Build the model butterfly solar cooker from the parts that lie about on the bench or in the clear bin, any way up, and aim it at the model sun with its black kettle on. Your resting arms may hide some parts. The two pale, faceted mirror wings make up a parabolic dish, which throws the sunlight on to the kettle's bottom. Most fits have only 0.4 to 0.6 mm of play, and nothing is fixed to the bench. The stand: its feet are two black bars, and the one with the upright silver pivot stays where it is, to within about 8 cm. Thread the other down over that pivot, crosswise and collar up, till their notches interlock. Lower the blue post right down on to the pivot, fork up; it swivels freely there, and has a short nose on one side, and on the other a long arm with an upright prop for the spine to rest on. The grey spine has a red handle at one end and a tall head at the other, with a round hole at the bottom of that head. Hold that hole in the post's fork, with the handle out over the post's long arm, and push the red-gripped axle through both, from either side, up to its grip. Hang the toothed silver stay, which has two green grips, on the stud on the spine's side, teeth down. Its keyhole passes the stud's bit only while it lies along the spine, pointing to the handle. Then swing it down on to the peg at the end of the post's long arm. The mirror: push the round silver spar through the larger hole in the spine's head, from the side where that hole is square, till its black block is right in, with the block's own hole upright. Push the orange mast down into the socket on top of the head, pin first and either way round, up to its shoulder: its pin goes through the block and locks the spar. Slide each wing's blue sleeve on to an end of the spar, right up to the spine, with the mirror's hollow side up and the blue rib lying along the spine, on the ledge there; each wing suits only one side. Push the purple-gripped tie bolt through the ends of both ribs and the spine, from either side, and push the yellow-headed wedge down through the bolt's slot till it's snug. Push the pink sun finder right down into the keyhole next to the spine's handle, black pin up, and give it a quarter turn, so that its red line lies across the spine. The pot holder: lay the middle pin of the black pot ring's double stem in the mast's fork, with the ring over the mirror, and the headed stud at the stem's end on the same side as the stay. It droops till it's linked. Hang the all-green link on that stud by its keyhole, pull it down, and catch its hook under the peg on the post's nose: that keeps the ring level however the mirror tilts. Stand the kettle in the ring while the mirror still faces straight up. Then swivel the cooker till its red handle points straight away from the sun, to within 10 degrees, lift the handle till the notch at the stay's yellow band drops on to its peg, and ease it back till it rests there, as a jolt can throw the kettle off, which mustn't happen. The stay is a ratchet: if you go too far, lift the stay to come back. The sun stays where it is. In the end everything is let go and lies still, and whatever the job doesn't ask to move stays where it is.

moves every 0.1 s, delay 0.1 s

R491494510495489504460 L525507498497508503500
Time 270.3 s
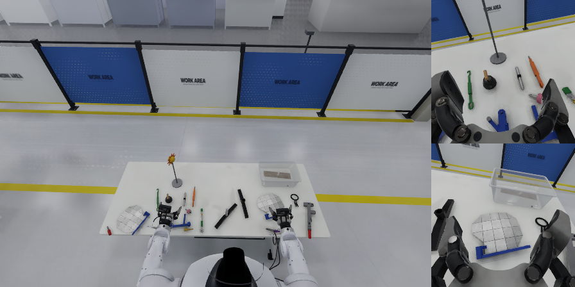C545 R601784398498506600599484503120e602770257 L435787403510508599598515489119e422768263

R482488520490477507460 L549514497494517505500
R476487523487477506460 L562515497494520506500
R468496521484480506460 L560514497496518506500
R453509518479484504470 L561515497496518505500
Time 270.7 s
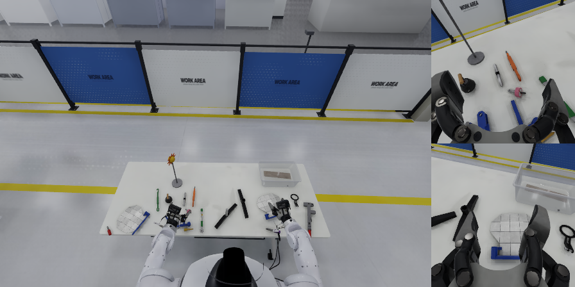C545 R592782404470521593595498531070e609768266 L454792401530516594592520467119e420768266

R448518517475489501485 L560516497495518505500
R443525515474496497500 L556514498496517505500
R445529516474502493500 L552513497497516505500
R448532516475506490500 L538510498498513504500
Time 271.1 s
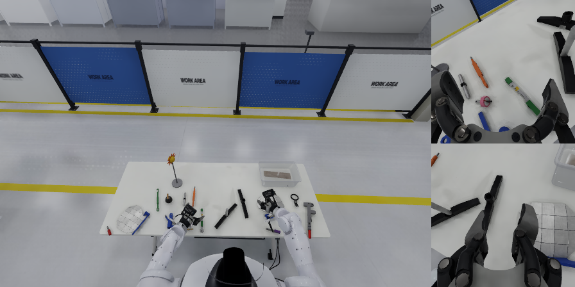C545 R573792411462553575592511538048e607768285 L477799399551524583580523444119e420769273

R454533519476509488500 L526506500499510502500
R461534521479510487500 L512502501499504501500
R468534522482510487500 L504500501
R479527518487507490500
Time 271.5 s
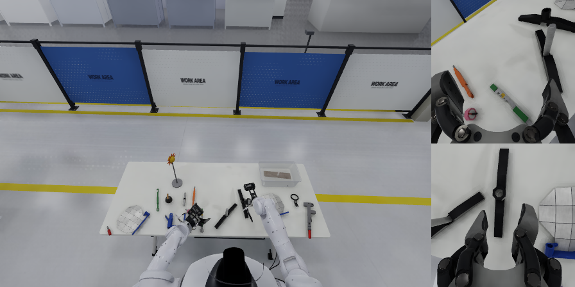C545 R557806418483580557598506521048e592766307 L486801399559528576573524436119e420769278

R486519513492504493500
R496510507496503497500
R498504502
hold
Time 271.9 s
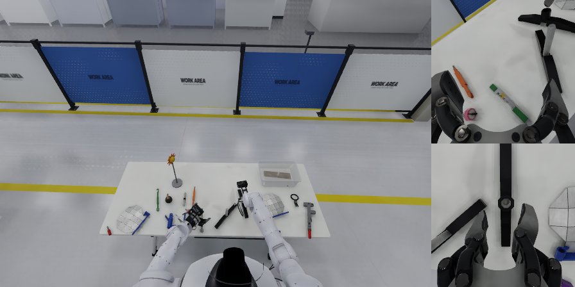C545 R552813423492587549599500515048e583761318 L486801399559528576573524436119e421769278

hold
hold
R499509503
R499519506
R499523504
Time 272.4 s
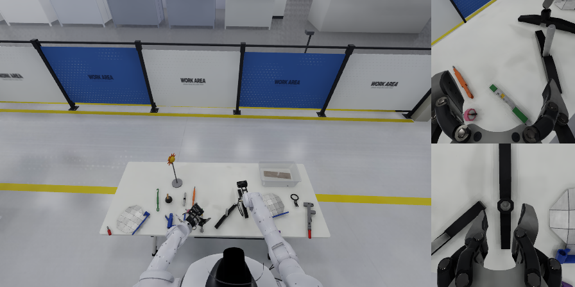C545 R552815424492587549599500515048e582761318 L486801399559528576573524436119e421769278

R500520504
R499515503
R500511502
R500507502
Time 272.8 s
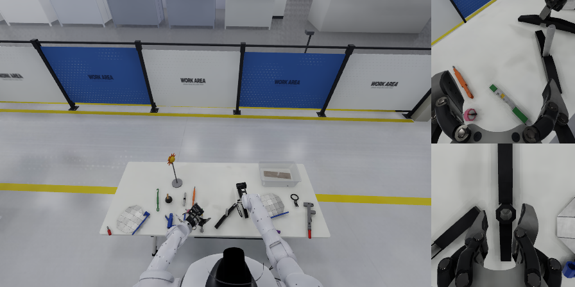C545 R551822425492587549599500515048e579760319 L486801399559528576573524436119e421769278

R500504501
R499501501500499500460
R499500500500499500460
R500500500500500500465
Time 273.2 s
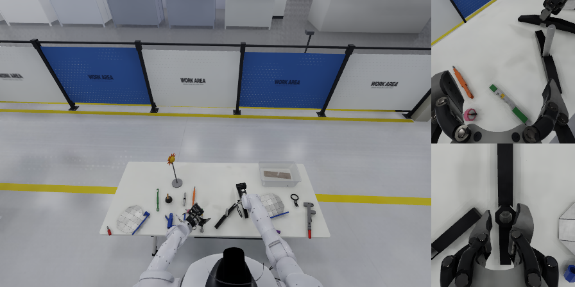C545 R551824426492587549599500516033e579760320 L486801399559528576573524436119e421769278

R500500500500500500471
R500500500500500500471
R500500500500500500471
R500490500
R500479500
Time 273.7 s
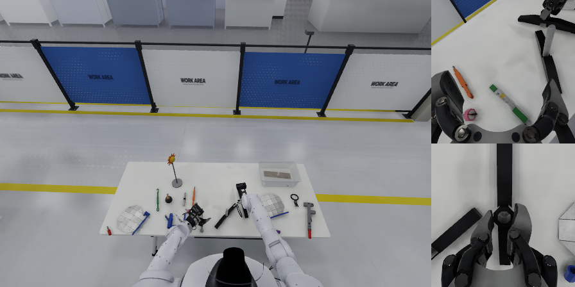C545 R551824425492587548599500516030e579760320 L486801399559528576573524436119e421769278

R500475503
R500477503
R501483503
R501487503
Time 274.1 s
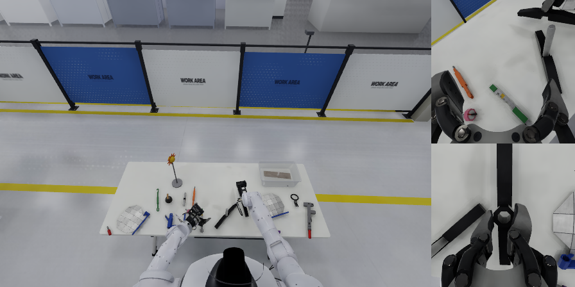C545 R551816425492587548599500516030e580760320 L486801399559528576573524436119e421769278

R502492503
R502495503
R502497502
R501497502
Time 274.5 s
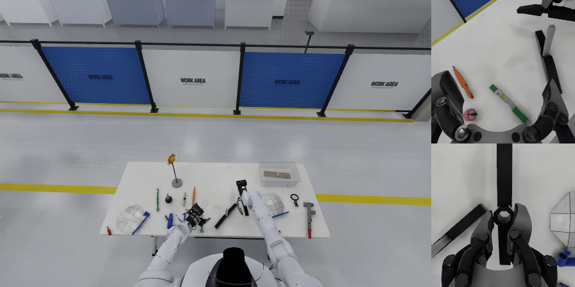C545 R551814425492587548599500516030e581760320 L486801399559528576573524436119e421769278

R501497502
R501498501
R501498501
hold
hold
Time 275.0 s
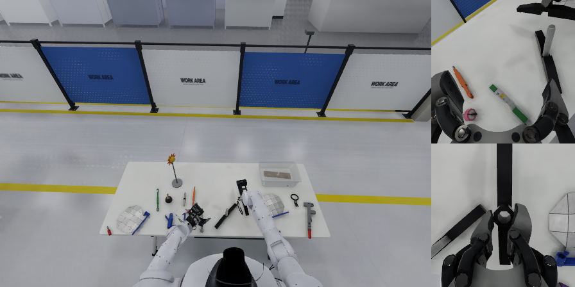C545 R551814426492587549599500516030e582760319 L486801399559528576573524436119e421769278

hold
R488480490507492502490
R476460479514483504490
R463455470513478502490
R458459466509477498490
R454472465502475497490
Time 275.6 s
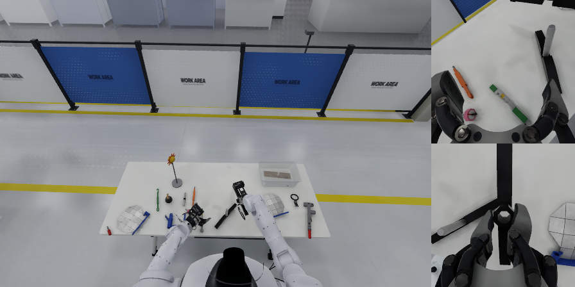C545 R542800418479579557593498537030e587765312 L486801399559528576573524436119e421769278

R454483465497474496490
R463496473493477496490
R468503479490480498490
R481511487490486499490e500487517
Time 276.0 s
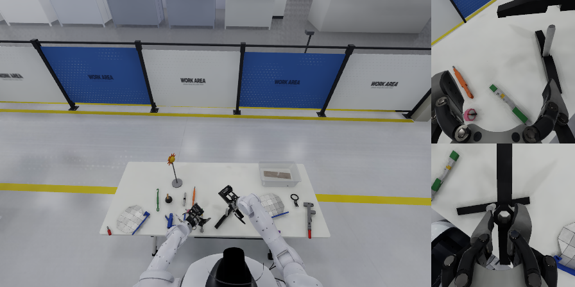C545 R525794405465583543575498567030e588763314 L486801399559528576573524436119e421769278

R488514493493491500490e504488514
R498513498496496498490
R498511498
R498506499
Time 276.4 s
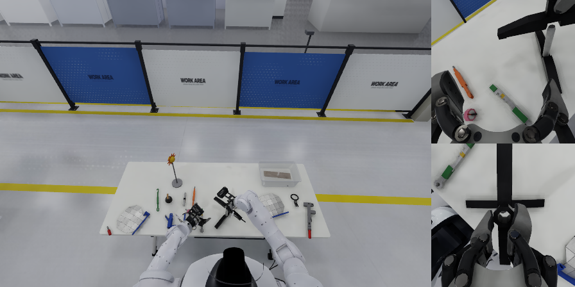C545 R522798403461587531567503574030e588760318 L486801399559528576573524436119e421769278

R498503498e503498501
R498502498e504498501
R499501499
R498501499
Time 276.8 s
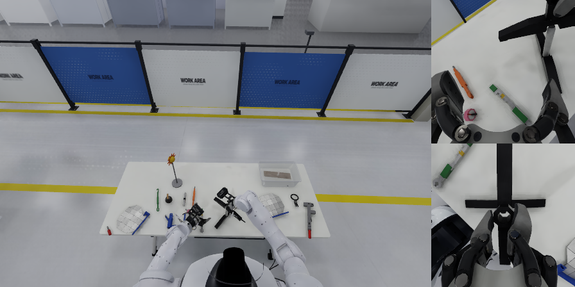C545 R522799403462587531567503574030e589759319 L486801399559528576573524436119e421769278

R499501499
R499501499
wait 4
R499506499
R499511499
R500515498
R500515499
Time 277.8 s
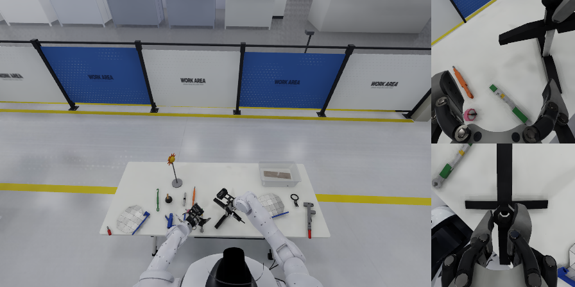C545 R521802402461587531567504574030e589760318 L486801399559528576573524436119e421769278

R500515499e505499500
R500516500e505498501
R501515500
R500515500
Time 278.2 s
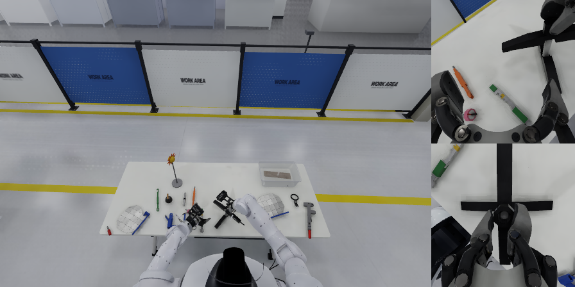C545 R521808402461587531567504574030e589760318 L486801399559528576573524436119e421769278

R500515500
R500515499
R500515500
R500515500
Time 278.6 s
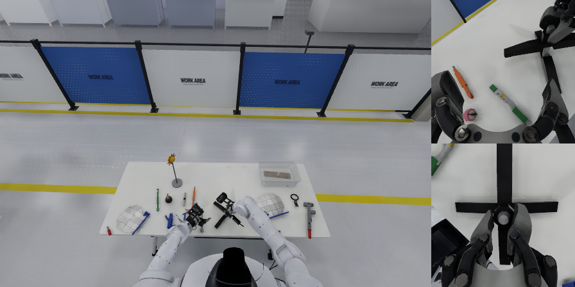C545 R521814402461587531567504574030e589761317 L486801399559528576573524436119e421769278

R500515499
R500514499
R500510499
R500508500
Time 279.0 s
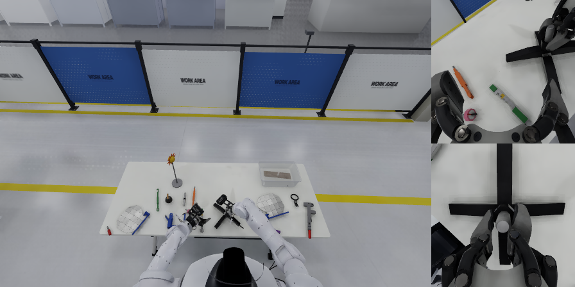C545 R521819402461587531567504574030e588761317 L486801399559528576573524436119e421769278

R500508500
R500508499
R500507499
R500508499
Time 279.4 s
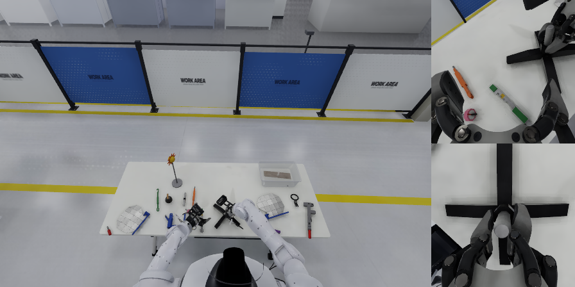C545 R521821403461587531567504574030e588761316 L486801399559528576573524436119e421769278

R501509499
R501508498
R501505498
R501504498
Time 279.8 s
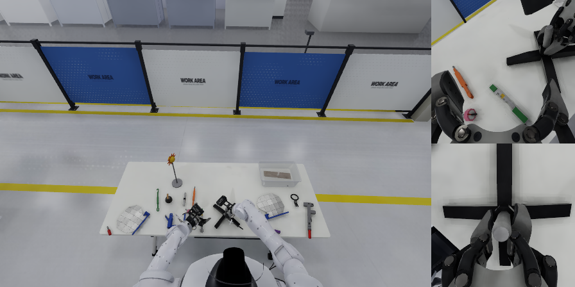C545 R520823403461586531567504574030e587762316 L486801399559528576573524436119e421769278

R501504498
R501503498
R501503498
R501503498
R501503498
R501503498500499499490
R501504498
R501505498
R501505498
R501505498
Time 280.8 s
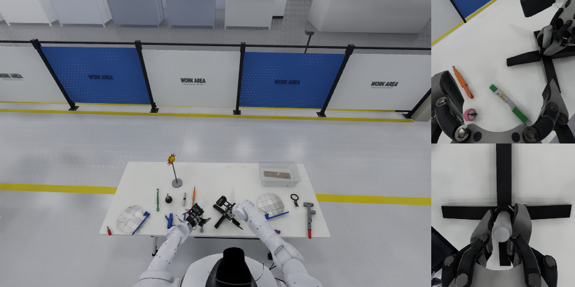C545 R520823403461586531566503575030e587762316 L486801399559528576573524436119e421769278

R500500500500500500490
hold
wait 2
R500500500500500500514 L480490490498503498460
R500500500500500500511 L460480480496505495460
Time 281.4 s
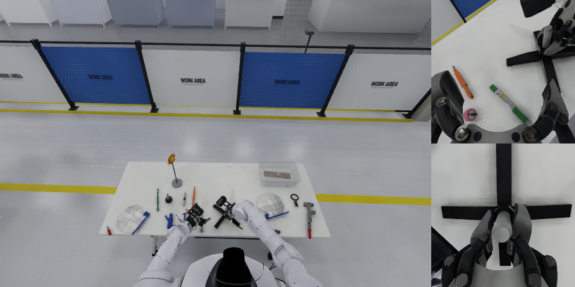C545 R520824403461586531566503575031e587762316 L486800398560527575572522434113e419768277

R500500500500500500509 L452481481491507493460
L461487482486510489460
R504490498 L467491488481509488460
R508481495 L470497492477507490465
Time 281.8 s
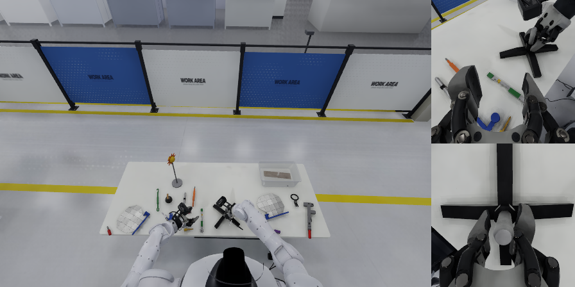C545 R521824402461587531566503575040e588762316 L472793390573529562565499424055e408761275

R508479496 L476499496475503493480
R506480497 L478502498473500496492
R515472497501499501500 L483506498473497500500e479477521
R525462498502499502500 L484509500473495504500e484480521
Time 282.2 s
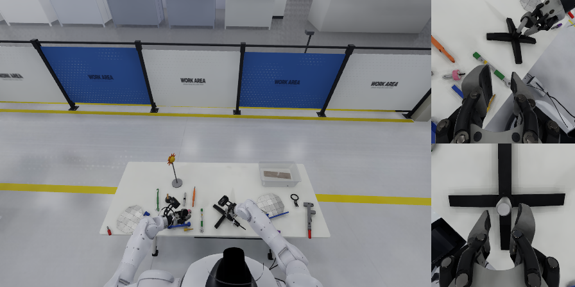C545 R524816400461587530566503575040e593761314 L463793387579542546561463430027e401755282

R533458504505497504500 L487511500474493510500
R534459506506495505500 L489510503476491513500
R539462512508493506500 L494508504478491515500
R540464516510491507500 L495508505480491517500
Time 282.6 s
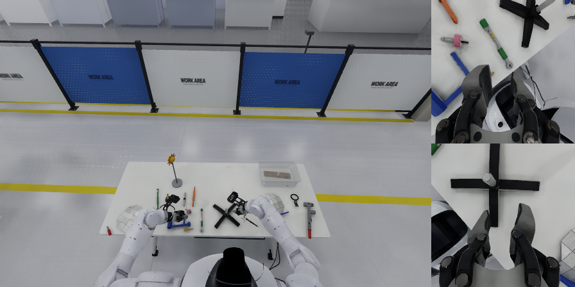C545 R537802400454583532560502580040e604759311 L458799387565568533575451456027e398749291

R537475522510493507500 L498507506483491519500
R530483526509494506500 L499508506484491521500
R519493522506496504500 L499508506485491522500
R513497519504498503500 L499508507486491523500
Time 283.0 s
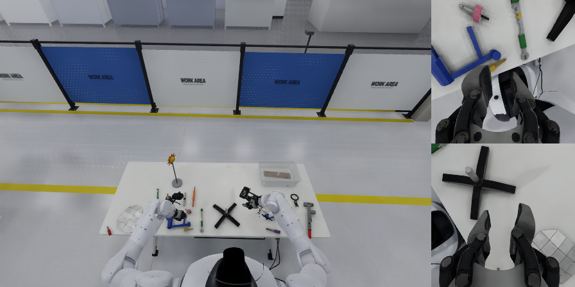C545 R549793408443574537551496586040e612754310 L455804387536591519592468480027e402748304

R505500510 L499512509488491523500e519484546
R502499505 L499515510489491523500e521480547
R500498502 L492523513492494520500
R500497501 L493529516495496514500
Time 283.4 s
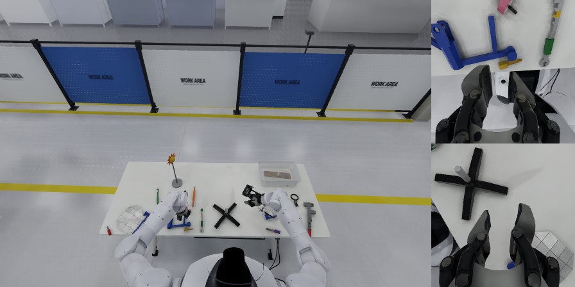C545 R552793411442572537550496587040e612753311 L453811390503600505600497496027e410744320

R500498501e505495502 L493528512497497507500
R500498501e506494502 L495523510499499502500e511495512
L496512506e503493508
L495503502
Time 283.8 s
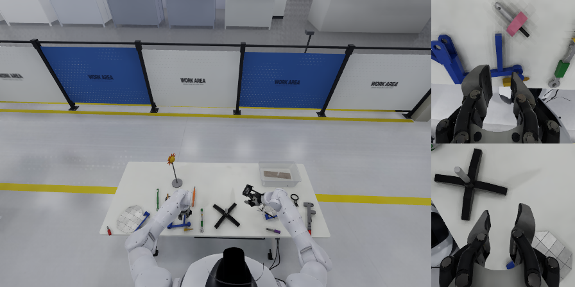C545 R552793411442572538550495587040e613752312 L452821394495600502600505499027e418744327

L498499501
hold
L498500501
L498500501
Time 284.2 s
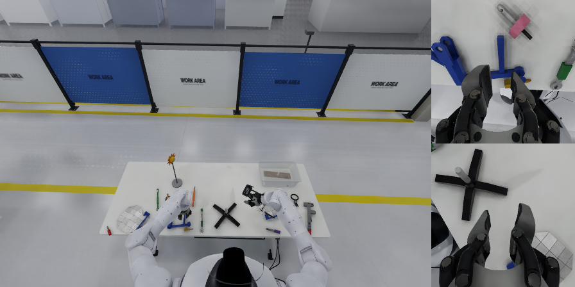C545 R552793411441572538550495587040e613752312 L451821395494600502600506498027e418743327

hold
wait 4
L499510499499499500500
L499520499
L500523496
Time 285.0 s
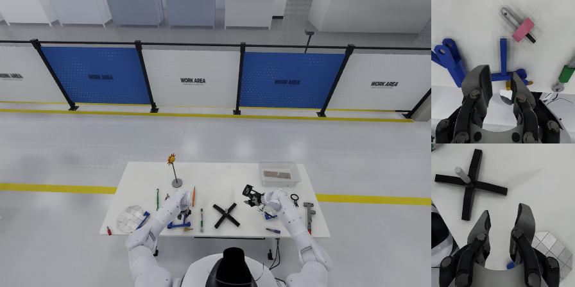C545 R552793411441572538550495587040e613752312 L450823396494600502600506499027e418743327

L501521496
L501516497e504498504
L502513497e503496505
L498506500
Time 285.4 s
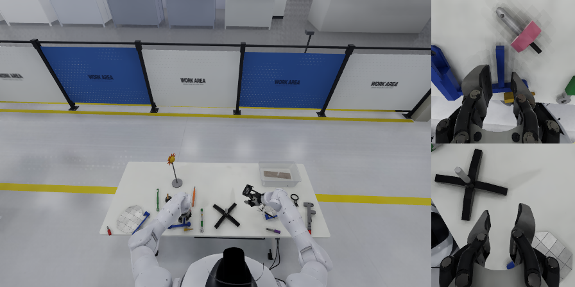C545 R552793411441572538550495587040e613752312 L451830394495600501600505500027e420745328

L499503501
L501502500500500500473
L502501500500500500473
L502500500499500500484
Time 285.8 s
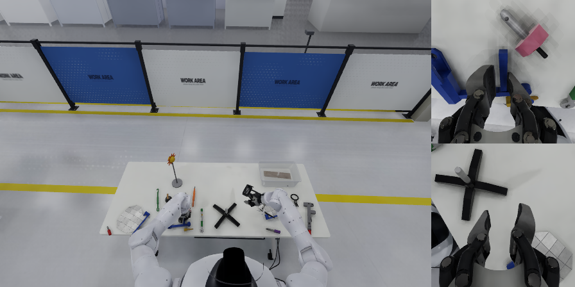C545 R552793411441572538550495587040e613752312 L450832395494600501600506500013e421744328

L502501499499500500491
L502501499500500500491
L502500499500500500491
L501490499
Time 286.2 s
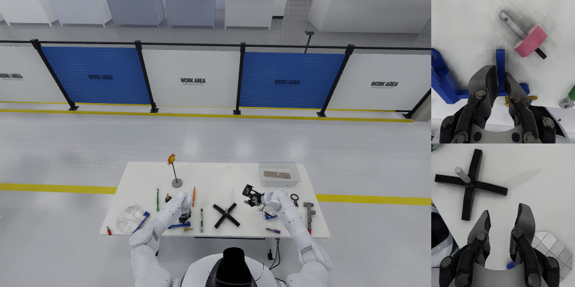C545 R552793411441572538550495587040e613752312 L450832395494600501600506500010e421744328

L500480499
L499476503
L499479504e490483505
L499485503e491484505
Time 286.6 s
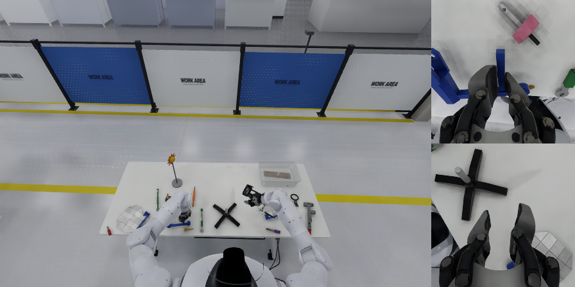C545 R552793411441572538550495587040e613752312 L451826394494600500600506500010e418742329

L496488503
L498493502
L499497501
hold
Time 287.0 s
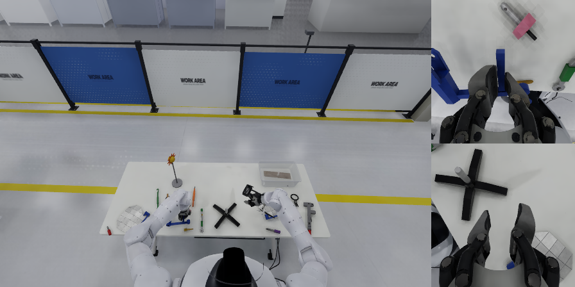C545 R552793411441572538550495587040e613752312 L451822394493600500600507500010e416738330

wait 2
L513481498502505494491
L527463496505510489491
L534456498508514484491
L534459497509516481491
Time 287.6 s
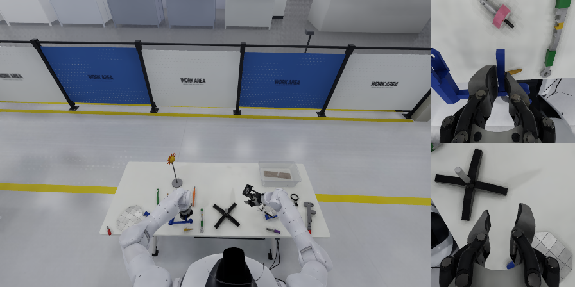C545 R552793411441572538550495587040e613752312 L458813393505600504599496490010e412736327

L533465496511516480491e476492482
L534468495512516480491e479493482
L534471494514516482491
L536473494515516482491
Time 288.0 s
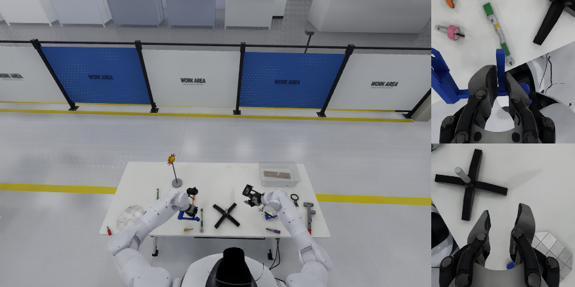C545 R552793411441572538550495587040e613752312 L473799391535592515589472464010e403734321

L537476492515516482491
L537478492516514482491
L538481492517513482491
L538484492518513483491
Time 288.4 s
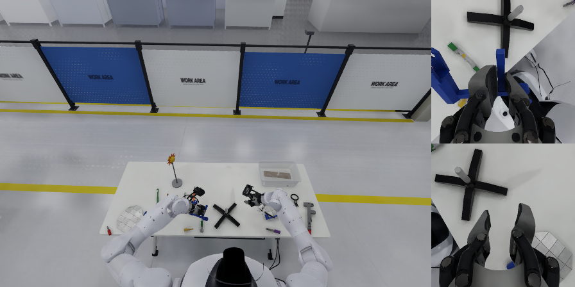C545 R552793411441572538550495587040e613752312 L489788389563574524569462438010e399735315

L538488492519511483491
L538491492520510483491e505520488
L538495491520509484491e510525489
L539497491521508483491
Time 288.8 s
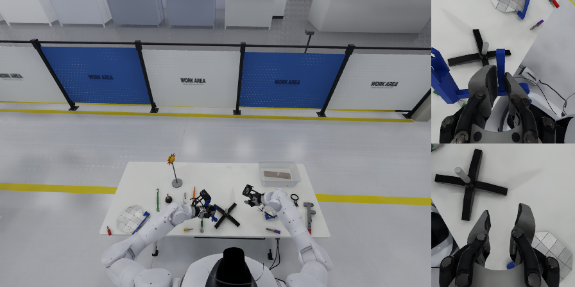C545 R552793411441572538550495587040e613752312 L504783387582548530548469418010e400741310

L537501492521507483491
L536505491521506484491
L534511492519504486491
L534515492517503487491
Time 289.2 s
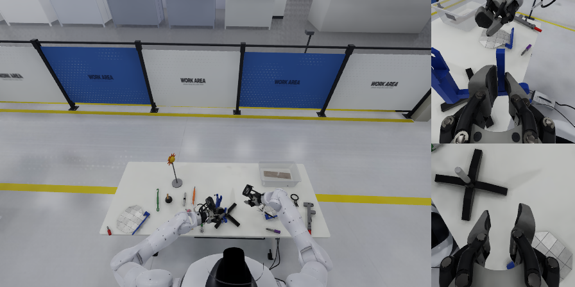C545 R552793411441572538550495587040e613752312 L519782384593517532534489407010e407751308

L527518494511502490491
L521520495506501494491
L511515499503500497491
L506510499
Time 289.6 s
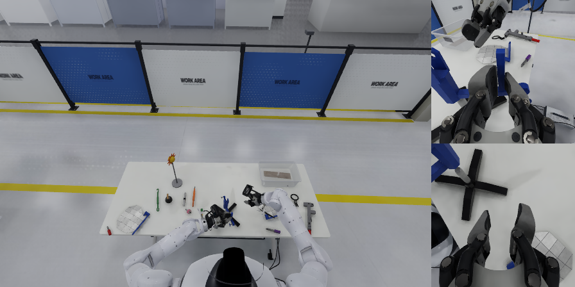C545 R552793411441572538550495587040e613752312 L528788382595500531531500405010e417759308

L502505500
L501502499
hold
hold
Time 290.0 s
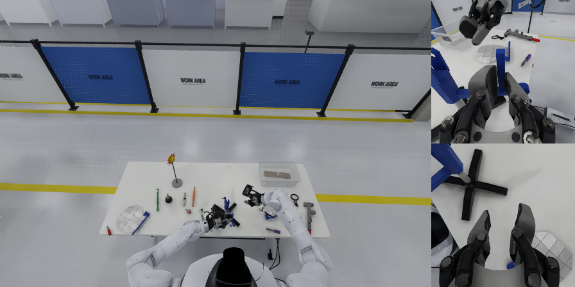C545 R552793411441572538550495587040e613752312 L529790382595500531531500405010e419760309

L502505499501499500491
L503510499
L503515498
L501515500
L501515500
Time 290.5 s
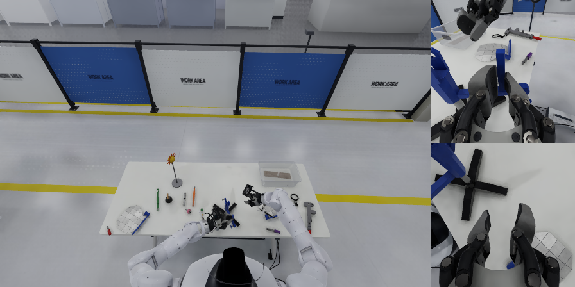C545 R552793411441572538550495587040e613752312 L530794382595499532532501405010e420761309

L501515500
L501515500
L501514500
L501509500
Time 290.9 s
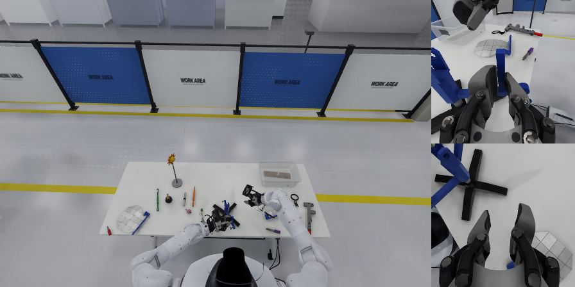C545 R552793411441572538550495587040e613752312 L530800382595499532532500405010e423762309

L501507500
L501507500
L501508500
L501506500
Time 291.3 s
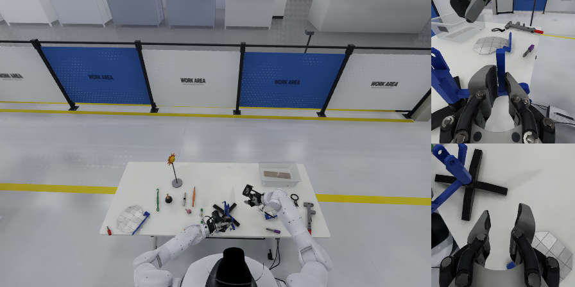C545 R552793411441572538550495587040e613752312 L529803382595499532532500405010e425763309

L501506500
L501506500
L501504500
L501503500
